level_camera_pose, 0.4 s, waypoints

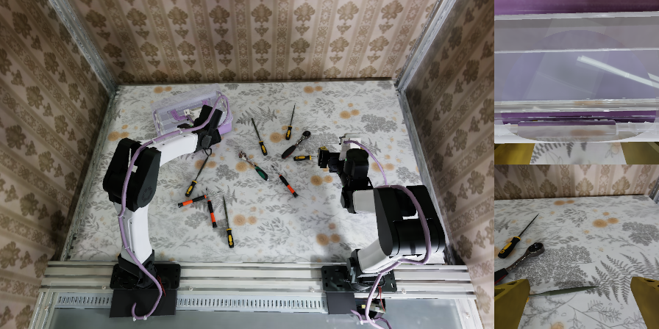R 259 867 528, 2 42 91, 100 1 -2, 93. L -205 903 618, -22 78 59, 94 0 35, 68. Camera 954, -4 87 49, 100 5 0
R565717382502542591600501498093 L449726405478578559594500535068

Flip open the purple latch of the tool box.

L448726405477577559594501535030
